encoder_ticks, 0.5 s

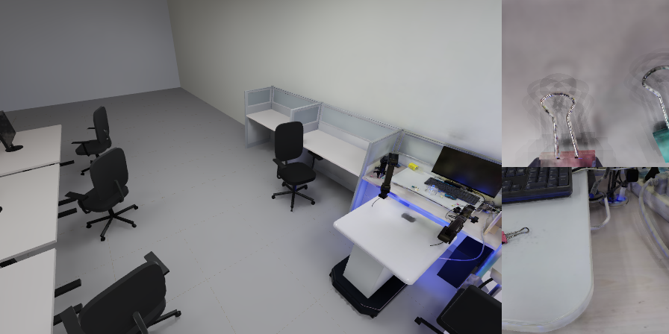R joints 3 2 4 -17 0 6, 235 -295 128, 96 3 -29, 1 -100 -9, 88. L joints 36 112 77 -55 1 -21, 277 519 25, -3 -1 -100, 86 -51 -2, 25. Camera -2172 -513 1573, 46 71 -54, 84 -55 0
2085,2069,2093,1851,2052,2112,88,2460,3322,2923,1417,2057,1808,25

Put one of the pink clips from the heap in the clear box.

2085,2069,2093,1851,2052,2112,88,2290,3183,2979,1249,2085,1569,14
